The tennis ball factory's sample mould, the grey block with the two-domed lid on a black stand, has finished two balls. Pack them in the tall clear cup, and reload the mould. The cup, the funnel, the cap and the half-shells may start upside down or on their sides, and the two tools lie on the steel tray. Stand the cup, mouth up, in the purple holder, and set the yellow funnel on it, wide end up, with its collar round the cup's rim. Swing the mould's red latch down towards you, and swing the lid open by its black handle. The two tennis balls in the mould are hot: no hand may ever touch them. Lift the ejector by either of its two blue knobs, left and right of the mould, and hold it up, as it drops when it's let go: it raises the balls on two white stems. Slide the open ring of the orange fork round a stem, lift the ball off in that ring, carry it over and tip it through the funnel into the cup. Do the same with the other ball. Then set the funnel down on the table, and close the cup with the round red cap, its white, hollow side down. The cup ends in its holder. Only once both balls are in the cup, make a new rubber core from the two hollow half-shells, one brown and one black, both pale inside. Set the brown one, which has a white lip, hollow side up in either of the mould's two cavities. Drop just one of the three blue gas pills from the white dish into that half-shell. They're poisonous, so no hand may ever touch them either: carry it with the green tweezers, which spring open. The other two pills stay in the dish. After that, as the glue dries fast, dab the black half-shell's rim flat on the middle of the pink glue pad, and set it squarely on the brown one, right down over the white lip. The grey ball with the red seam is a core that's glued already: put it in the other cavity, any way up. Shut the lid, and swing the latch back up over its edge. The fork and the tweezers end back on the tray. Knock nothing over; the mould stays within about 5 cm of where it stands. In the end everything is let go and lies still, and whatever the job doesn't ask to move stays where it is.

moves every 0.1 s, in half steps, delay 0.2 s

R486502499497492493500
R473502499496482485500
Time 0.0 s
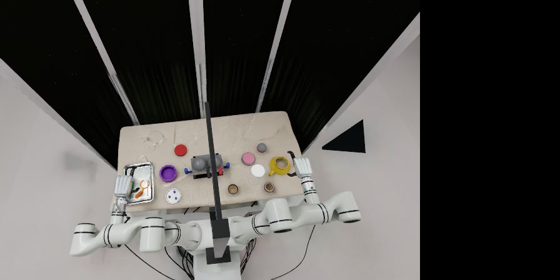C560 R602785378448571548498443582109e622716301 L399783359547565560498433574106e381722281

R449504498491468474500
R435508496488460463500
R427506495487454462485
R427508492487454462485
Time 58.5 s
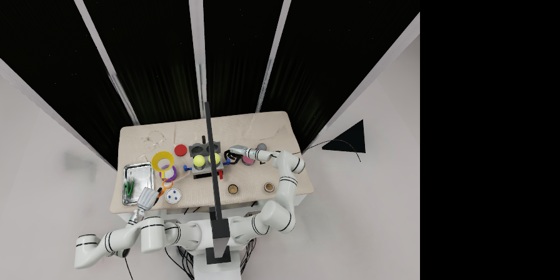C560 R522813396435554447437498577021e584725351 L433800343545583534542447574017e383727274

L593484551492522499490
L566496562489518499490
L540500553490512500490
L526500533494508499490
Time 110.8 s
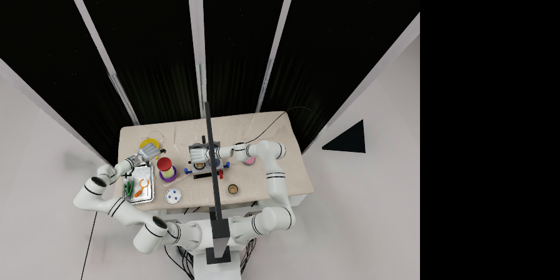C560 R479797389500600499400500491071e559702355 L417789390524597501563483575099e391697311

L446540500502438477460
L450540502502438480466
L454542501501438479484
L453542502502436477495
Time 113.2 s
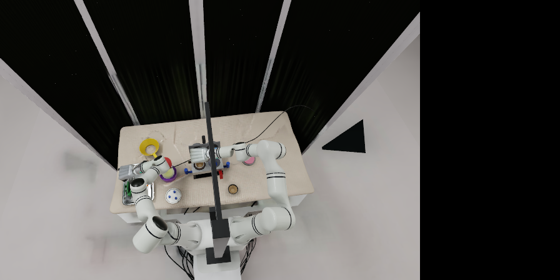C560 R479797389501600500400501491071e559702355 L372822385484585549401485493043e417746332

L506504501
L503504500
hold
hold
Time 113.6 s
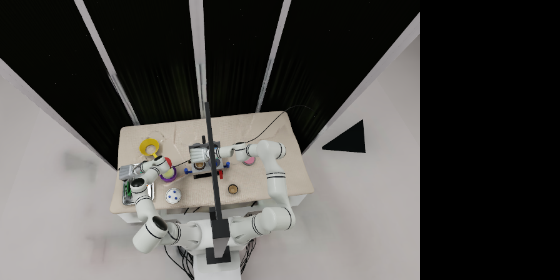C560 R479797389501600500400501491072e559702355 L373822385484586549401486493043e416746332

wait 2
L506496469499498498500
L512492442497496500500
L497488433498492504500
L492498437
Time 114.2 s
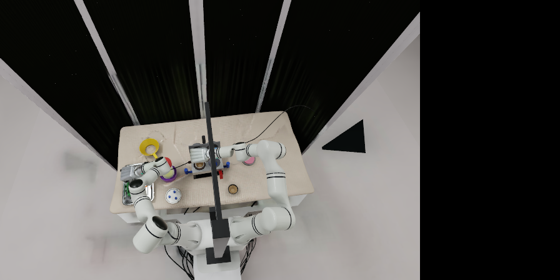C560 R479797389501600500400501491072e559702355 L376823380486586549401488493043e413747329

L491508441500500503500
L487508446
L490504462
L490510485
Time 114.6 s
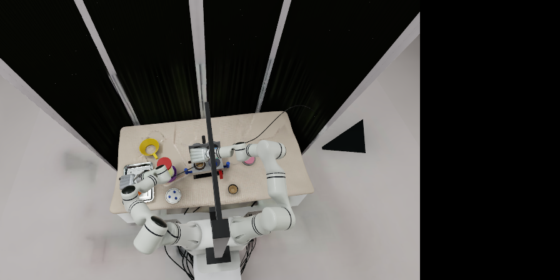C560 R479797389501600500400501491072e559702355 L376824369484586548401487492043e407748323

L490518500500500500500
L495520507
L495516507
L496512508
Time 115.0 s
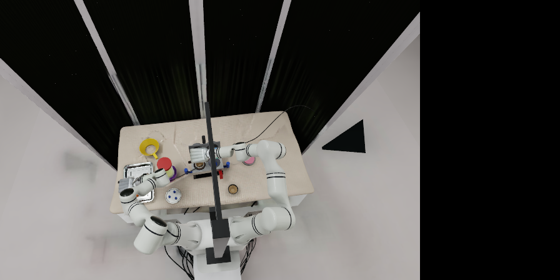C560 R479797389501600500400501491072e559702355 L374827367484586548401487491043e407749321

L499512508
L499512508
L498512507
L499506506
